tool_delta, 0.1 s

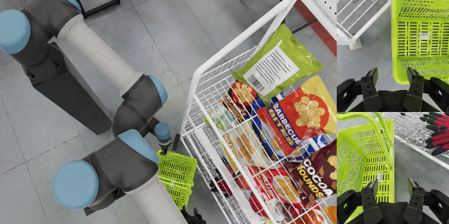R 117 1482 -111, 0 74 67, 94 22 -25, 53. L -11 1478 228, 6 99 -15, -25 -12 -96, 53. Camera 1726, 0 96 29, 100 0 0

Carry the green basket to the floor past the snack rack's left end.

R486500541501500499500 L497503542500496499499
